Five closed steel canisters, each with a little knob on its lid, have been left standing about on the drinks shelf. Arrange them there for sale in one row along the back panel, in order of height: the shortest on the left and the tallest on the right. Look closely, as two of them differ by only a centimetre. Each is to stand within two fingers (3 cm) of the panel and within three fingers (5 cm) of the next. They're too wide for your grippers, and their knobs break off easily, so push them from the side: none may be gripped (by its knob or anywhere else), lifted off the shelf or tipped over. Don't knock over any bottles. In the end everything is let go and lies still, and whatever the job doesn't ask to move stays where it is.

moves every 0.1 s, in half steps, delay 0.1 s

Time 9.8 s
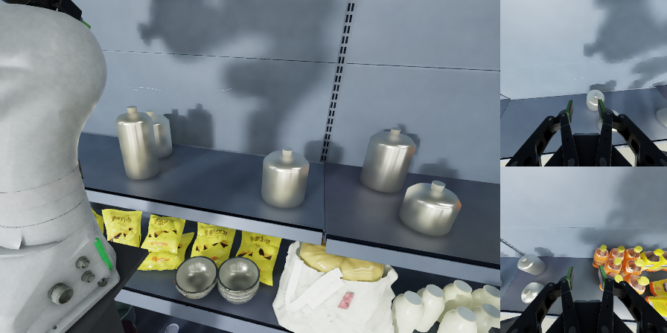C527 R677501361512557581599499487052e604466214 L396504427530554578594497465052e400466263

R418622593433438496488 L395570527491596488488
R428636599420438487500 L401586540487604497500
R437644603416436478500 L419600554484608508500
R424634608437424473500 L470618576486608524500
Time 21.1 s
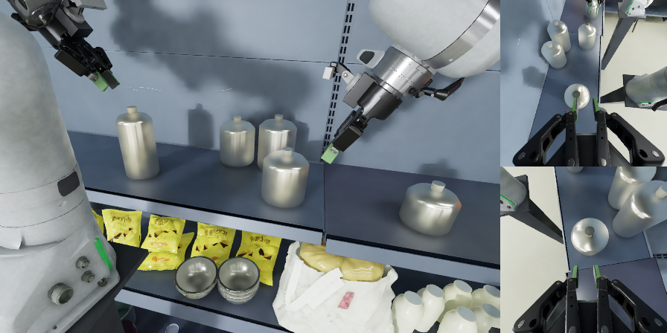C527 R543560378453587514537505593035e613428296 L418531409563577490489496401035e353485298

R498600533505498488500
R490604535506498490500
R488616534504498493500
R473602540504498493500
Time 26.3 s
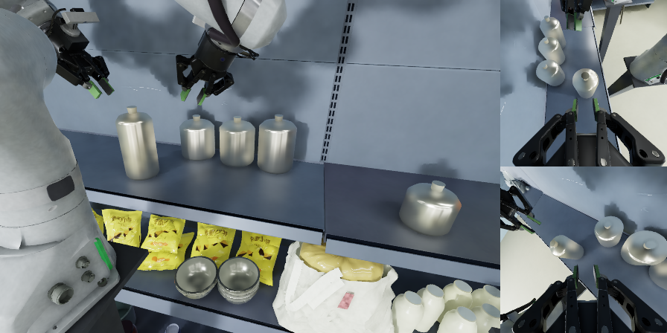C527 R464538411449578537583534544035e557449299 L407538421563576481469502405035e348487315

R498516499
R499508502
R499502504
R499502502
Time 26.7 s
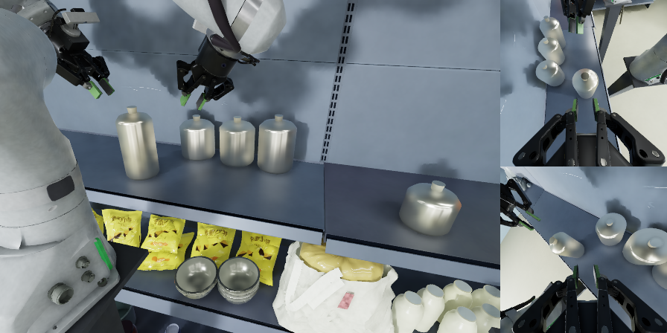C527 R464540410448577536582534546035e557449300 L407539420563576481469502405035e348487315

hold
hold
hold
hold
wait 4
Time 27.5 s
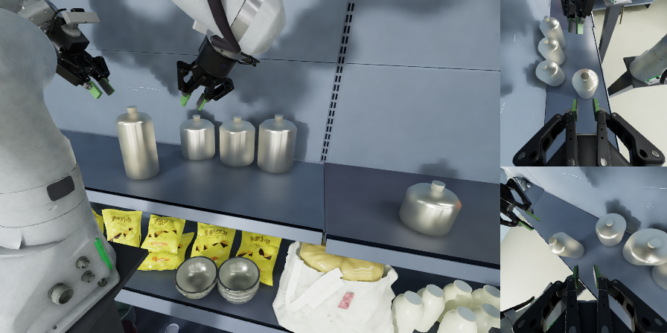C527 R464540410448577536582534546035e557449300 L407539420563576481469502405035e348487315

hold
R496498501
R496496501
R496498501 L502516500
L501534498501496498500
R515496494500498498500 L501574498501494498500
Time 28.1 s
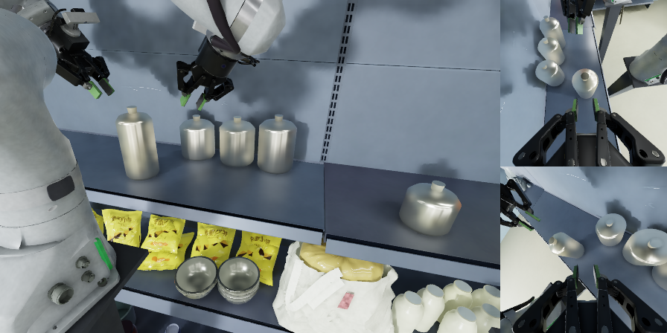C527 R464540410448577536582534546035e557449300 L407539420563576481469502405035e348487315

R531492486500494498500 L502610500503494497500
R566484460501488498500 L504638501503496497500
R599478434503484497500 L511652503505498495500
R621468385504486499500 L514652505507500494500
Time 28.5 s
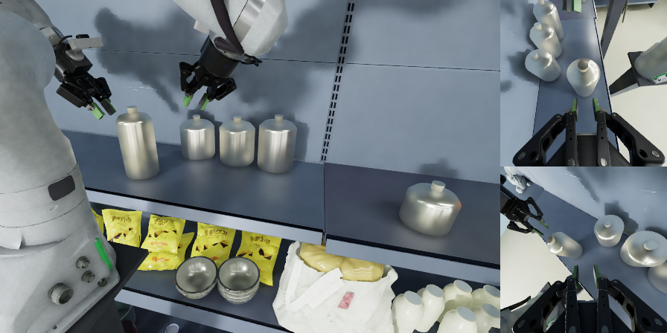C527 R467540411448577537582531549035e559447299 L406555419562576482472500404035e347490313

R631460341502486501500 L515650509507502494500
R619462311499490504500 L519630512507502494500
R607470295499490504500 L522612515507504494500e488544532
R583480324497490505500 L540578511505504495500e491532529
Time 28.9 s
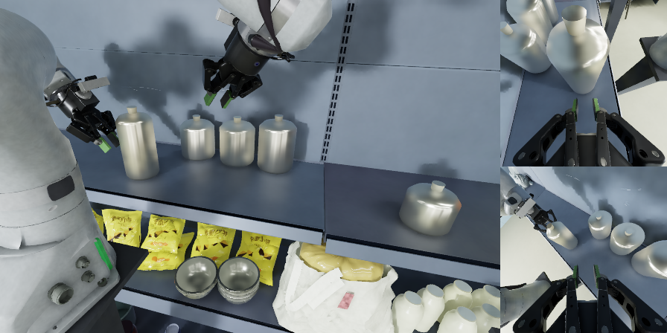C527 R480536400449575542581527552035e572438295 L406575417563576483473500404035e346495314

R565490358493492506500 L550556504505504497500
R556490389493492506500 L561532497
R552484412495494503500 L570518490502502501500
R587468412500486502500 L584512483
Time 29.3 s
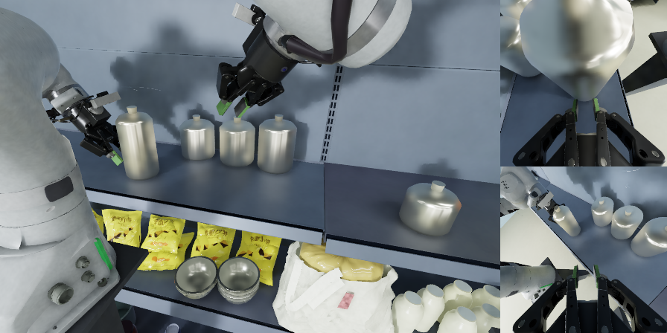C527 R490535378447575541580527554035e593429293 L414584417564575483472502404035e345498317

R624454402504480499500 L597512477
R668440414506466499500 L612512471499500502500
R693430424506456499500 L620512469496500501500e497494536
R707428447503446497500 L622512467
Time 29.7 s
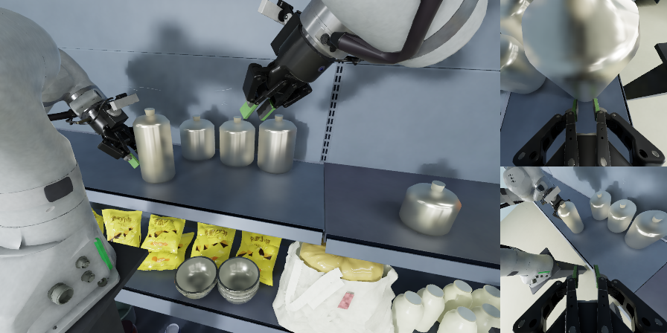C527 R501534372447575539577525558035e605427290 L426584414564575483472502404035e345498317

R707430464501440498500 L620514467495500503500
R704446475503440497500 L615516465495500505500
R697462481506442499500 L613516465496500507500
R690494476508450498500e634590396 L610516462496496507500
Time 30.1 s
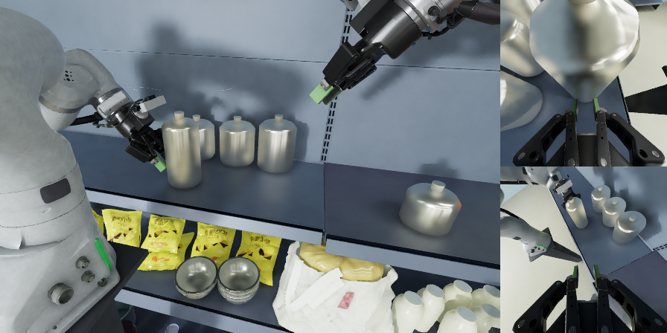C527 R536525372441577522558522578035e641433275 L448583408564574481472500404035e345499324

R683518474507454496500e600580405 L608518460496492507500
R675542466507462496500 L607518458496482507500
R670554463507466496500 L605520457496476507500
R665566460509470496500 L605518459493472506500
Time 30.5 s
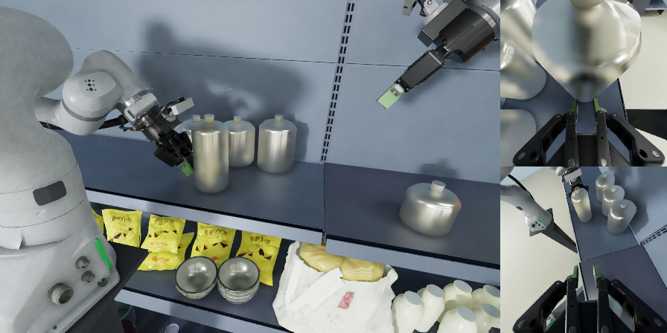C527 R565529373438578511541521589035e654442264 L467583403565574484479498402035e345499334

R660574457509474496500 L604518461493472506500
R654580457507478496500 L604518469493472506500
R650584456508480498500 L605520475494472508500
R640588456505482497500 L608522485494472508500
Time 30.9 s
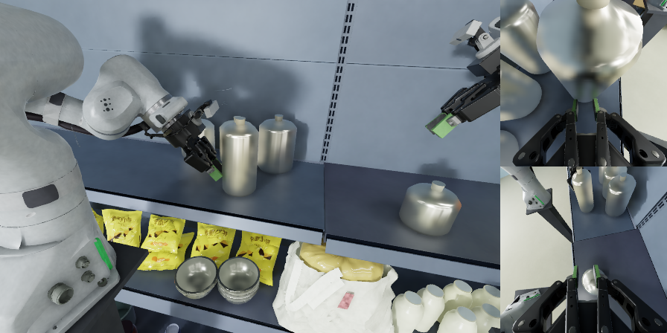C527 R592541370438578506532517593035e656446257 L485583398567574493496495400035e348497348

R634590458503484495500 L610524493494472508500
R614584463502486493500 L609526507495470505500
R597576467500488492500 L612522519497466503500
R575562471498488490500 L615518529496456499500e557612595
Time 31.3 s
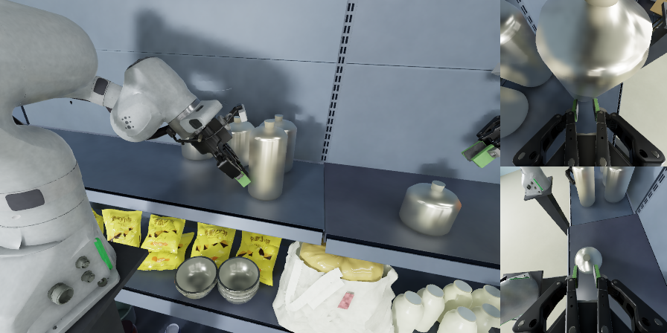C527 R611553366435576507528515595035e658448255 L502583393565576502511492401035e356499368

R559552473497488488500 L616516533495446497500e559626584
R533536477498488490500 L617516536495438497500
R514522482496488491500 L617516538495432497500
R500514485496488493500 L619514544495426497500e611616594
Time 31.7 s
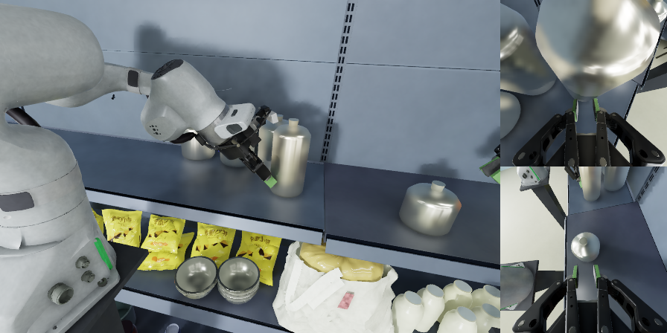C527 R620559364436577507528514595035e657447257 L515584394563576516534491406035e363509379

R496510484496490493500 L621514548495420495500e640596603
R496508484496490493500 L618516557495420495500
R498508484499490494500 L613516564496420499500
R497506486499492494500 L600518569496426499500e679528587
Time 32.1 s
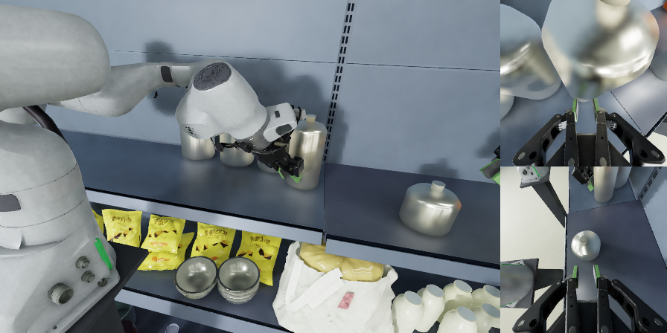C527 R621560364437578505526514596035e658447258 L532583400552575541572487432035e381523394

R496502491 L589520572498434500500e670510568
R495500495 L572524572499444502500
R493498498 L553524571499452504500
R494498500 L537526563497462505500e595474525
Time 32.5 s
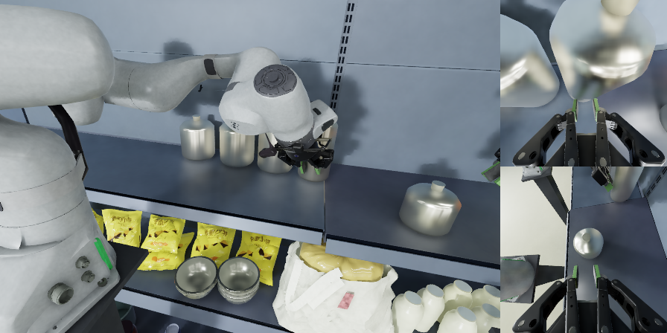C527 R621561362439579503523514596035e658447258 L545582410538574556591483461035e404524404

R494498500e508510492 L526528553493468506500e580464521
R496498499e508510492 L516528546494476508500
R494496501 L509520543501482510500
R495494503 L494502508503488512500e545420515
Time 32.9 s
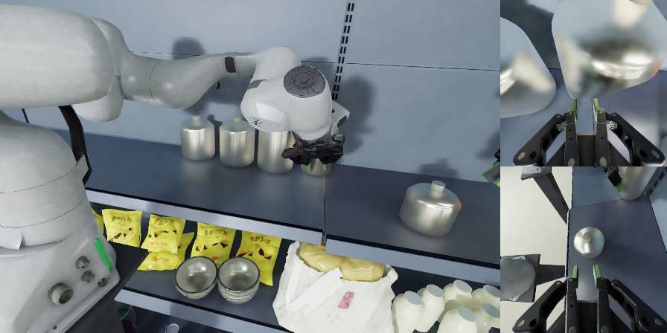C527 R621562362440580502523515596035e658447258 L550584417530575559595480477035e413522407

R495494503 L478488471503494512500e534402514
R495494505 L448438441505498513500
R495494505 L419390426509500512500
R495494503 L389346427508502515500e434338486
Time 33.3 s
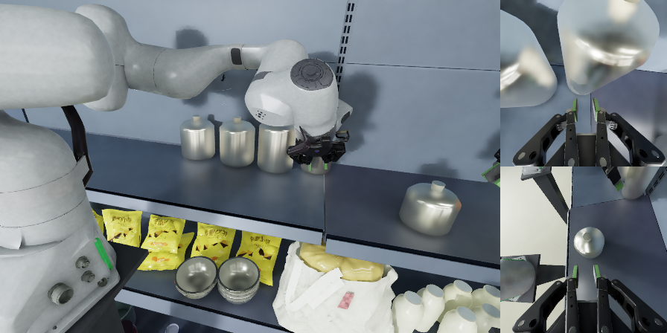C527 R621562362440580502523515596035e658447258 L549580412528577557596479481035e415515407

R497496503 L364324436506502515500e401338469
L358334452497504519500
L361354463488506526500
L391396470486508526500e421418458
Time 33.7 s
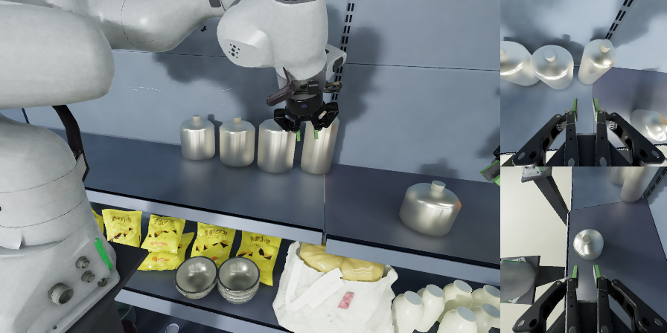C527 R620561362439579503523514596035e658448257 L534552401526580555597481482035e404498405

R501504498 L426426476485508522500e450442467
R501504498 L461466483490508517500
L484492487495506514500
L496506491497506511500
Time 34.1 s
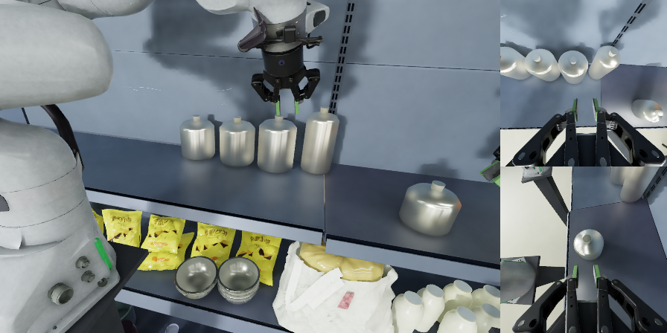C527 R620561362439579503523514596035e659448257 L522539398521584549597486481035e393489400

L498510492497506511500
L499508494499506511500
L499508496499506511500
L502506500500504508500
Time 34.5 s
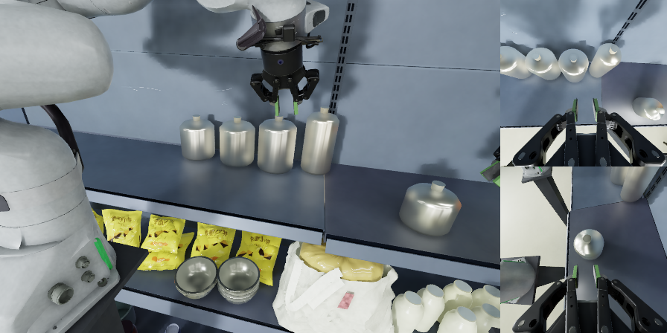C527 R620561362439579503523514596035e659448257 L521539397521585548597487481035e393489399

L502504501500502506500
L503502505
L504500507
L504498507
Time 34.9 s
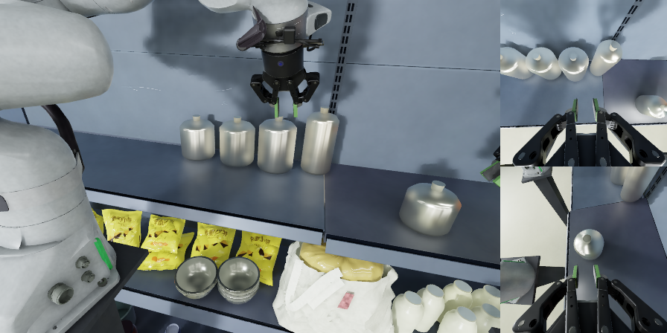C527 R620561362439579503523514596035e659448257 L521540397519586548597490478035e394488400

L501498506
L500500502
hold
hold
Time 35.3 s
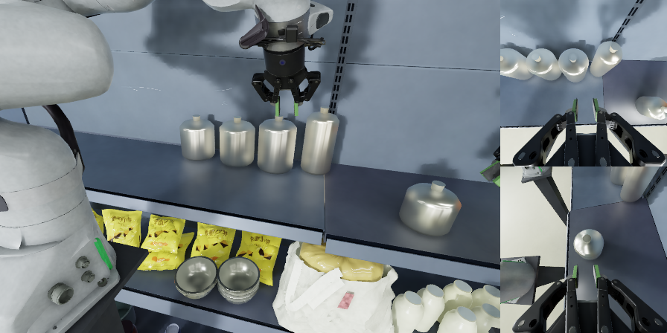C527 R620561362439579503523514596035e659448257 L522540398518586548597491479035e395487400

hold
R501518504504494501500
R502534508507486502500
R498572509507484502500
R494600510506486500500 Le497486495
R496612509501490498500 Le497484495
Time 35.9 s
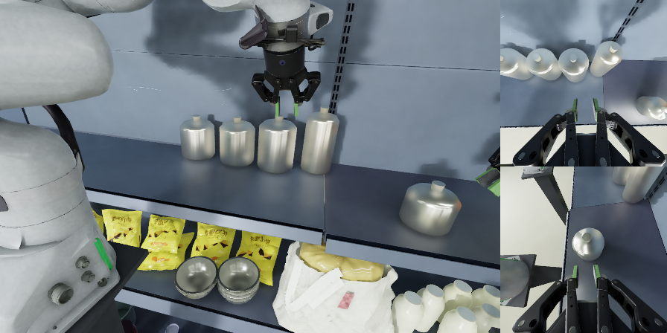C527 R619567363437578504520511597035e663450261 L522540398518586547597491479035e395487400

R501614506499492494500
R493588506498494492500
R485562508498494490500
R474534511500500492500
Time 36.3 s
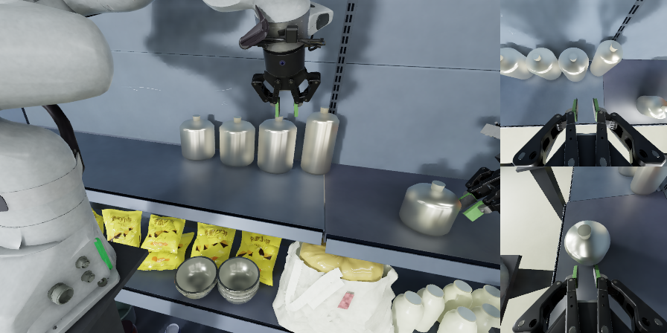C527 R615581364435576504518511598035e670454273 L522540397518586547597491479035e395487400

R463518509500504494500e498494540
R442510508500512498500
R424506511498516500500
R405502518499512504500
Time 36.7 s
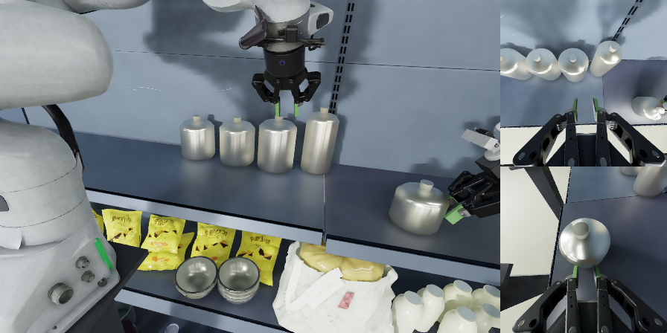C527 R606585365435576506519509598035e672455282 L522540398518586547597491479035e394485399

R391500526500508508500
R383498534499506513500
R380498539500506516500
R378498541501508518500
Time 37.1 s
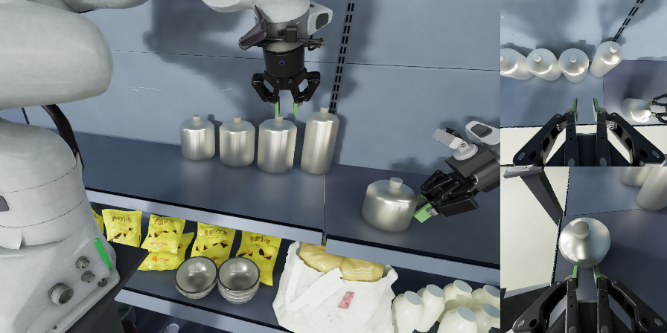C527 R590585368434575508521508597035e673457292 L522540398518586548597491479035e394485399

R378498541501508518500
R381498543501508518500
R381498545498508517500 Le500494498
R384500548498508517500 L489498488497508503500e483502492
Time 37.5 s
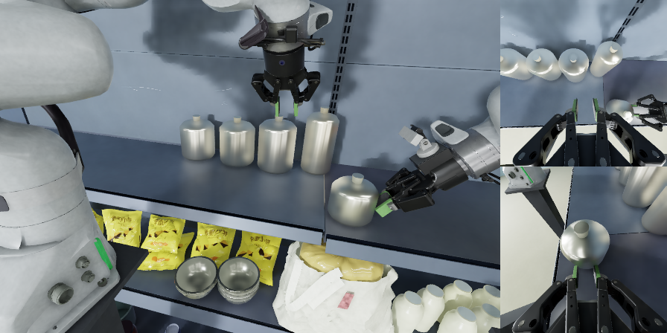C527 R571585371429570510521508597035e674464308 L522540398518586547597491479035e394485399

R385500552500506515500 L477494481491516506500
R384502554500506515500 L450488459483536515500
R384504554500506515500 L429482440474552521500
R384504554500508515500 L410480405468562527500e417516459
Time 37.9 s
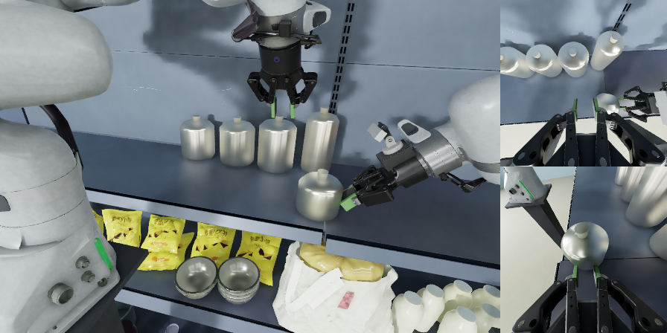C527 R555584374425566510521509597035e671471322 L519540394517589542596494473035e392485398

R384504554500508515500 L398482375463566532500e428512461
R388504553500508515500 L400486352468562535500
R392506554500508515500 L406488342474556537500
R402506554501508512500 L403490345480560544500e524474504
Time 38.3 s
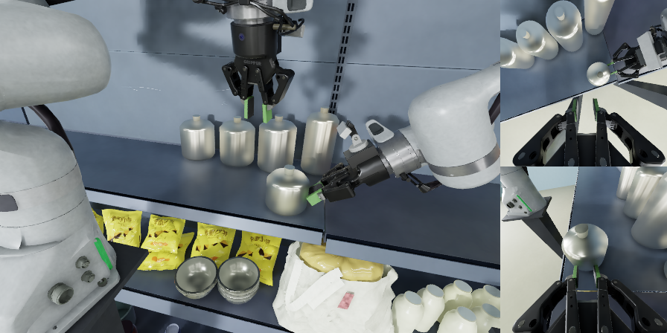C527 R534584379421560511521509597035e663481339 L503537373508598518583503444035e383483391

R410506552501508512500 L398486351482564550500e545466513
R422504551501502510500 L396478390486572551500
R430502551500498508500 L395470428491578552500
R442502550500492506500 L398462472492584551500
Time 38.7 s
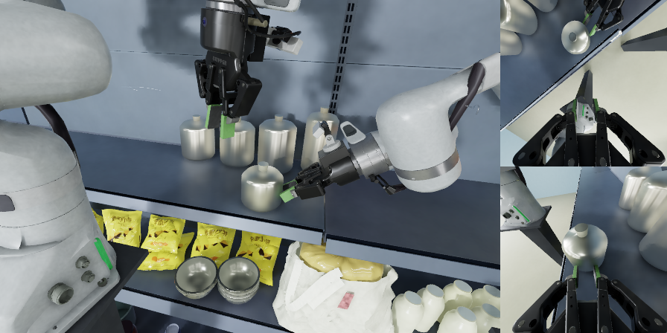C527 R520585382417555511520510598035e655489349 L486536350487599507559513420035e386479392

R452500547500488506500 L402456502494586549500e539488515
R461498543501488506500 L416454534495588547500e532492512
R465492542501488506500 L427454554497588544500
R494486533503492505500 L467476566501590537500
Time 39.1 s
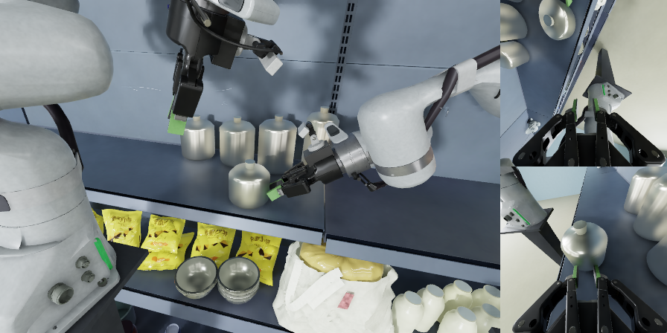C527 R513586385416554506514512598035e652493352 L470533349467593515515521403035e391478394

R523480527505494505500 L504498571502594532500
R570460523505498505500 L565534576503596522500e582512539
R610440519505498505500 L608566578504596517500e596518544
R647402516505498505540 L636588571503588512500
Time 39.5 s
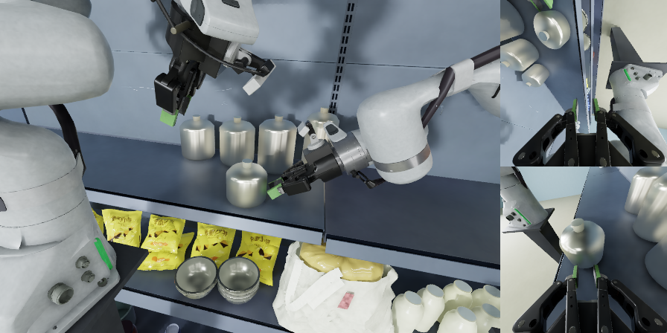C527 R515586387415553503512513598035e655493349 L470534359464588533468521408035e397478397

R671376508506498500540 L650600561502580508500
R684362494507496496540 L653598550499568502500
R684364478508496490539e604390286 L652592546498560500500e579502517
R671372465507494488527e575398283 L635572542496548501500e566492508
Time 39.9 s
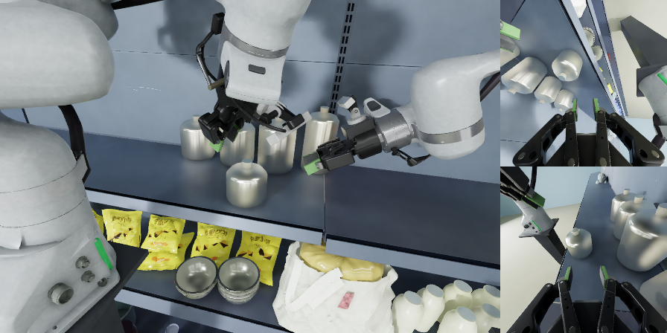C527 R537567391412547505512513598068e674487329 L490550367478587545434520427035e409482403

R653378459501498487514 L616556543499538502500
R625394462499498488500 L595538540502530501500
R601408466497500488500 L583530535504524501500
R572436474497500488500 L560516524504518501500
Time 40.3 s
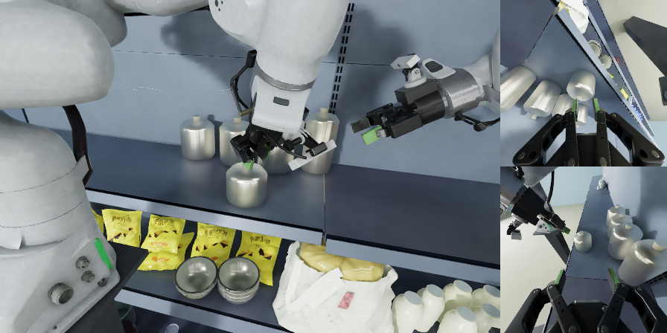C527 R560547387412548505511509599088e684478299 L505560371486588545423518439035e416483404

R548454479496500491500 L542508518504514501500e526482496
R525478485494498493500 L531500517504510501500e517482496
R510492489495498495500 L525498518506508500500
R502500491495498495500 L521498519506506500500
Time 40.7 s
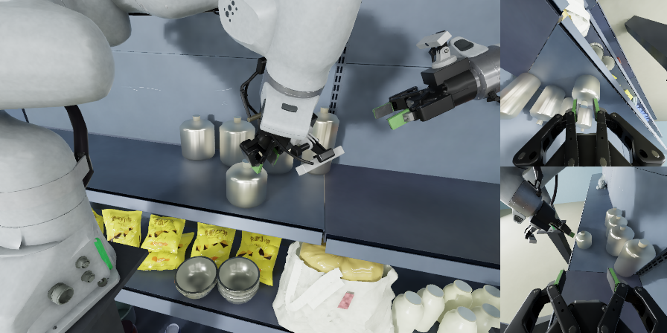C527 R568539385414550506511508599088e685475286 L508562371487588545420518442035e419482404

R500500494495500495500 L521498517504506501500
R500500494495500495500 L520498513504506499500
R500500494495500495500 L514500507
R503500495495500495500 L509500502
